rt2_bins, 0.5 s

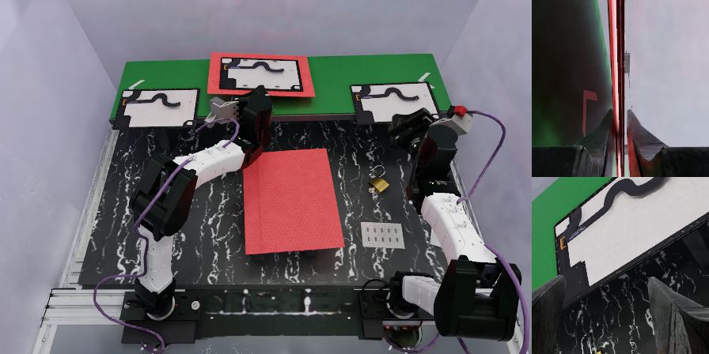R 399 -329 252, 98 -17 -13, -21 -79 -58, 59. L 532 48 245, 97 20 -11, 13 -10 99, 6. Camera -176 12 952, 51 2 -86, 0 -100 -3

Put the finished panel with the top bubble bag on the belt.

0 132 113 128 137 117 119 91 129 128 108 128 136 127 255
